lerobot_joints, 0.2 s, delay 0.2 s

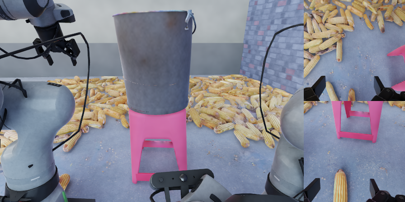R joints 50 -79 107 -158 51 121 84, -36 -29 187, 73 12 -67, 16 -99 0, 88. L joints 4 -64 5 -162 1 126 8, 347 377 490, 48 0 -88, -2 -100 -1, 88. Camera -415 4 617, 94 4 -33, 4 -100 0
{"right_j1.pos": 50.0, "right_j2.pos": -79.2, "right_j3.pos": 107.0, "right_j4.pos": -157.7, "right_j5.pos": 51.4, "right_j6.pos": 120.9, "right_j7.pos": 83.7, "right_grip.pos": 100, "left_j1.pos": 4.3, "left_j2.pos": -64.3, "left_j3.pos": 5.2, "left_j4.pos": -162.5, "left_j5.pos": 1.5, "left_j6.pos": 126.4, "left_j7.pos": 7.6, "left_grip.pos": 100}

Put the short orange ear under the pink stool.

{"right_j1.pos": 44.8, "right_j2.pos": -83.5, "right_j3.pos": 123.0, "right_j4.pos": -143.4, "right_j5.pos": 51.8, "right_j6.pos": 125.4, "right_j7.pos": 95.8, "right_grip.pos": 100, "left_j1.pos": 4.3, "left_j2.pos": -64.3, "left_j3.pos": 5.2, "left_j4.pos": -162.5, "left_j5.pos": 1.5, "left_j6.pos": 126.4, "left_j7.pos": 7.6, "left_grip.pos": 100}
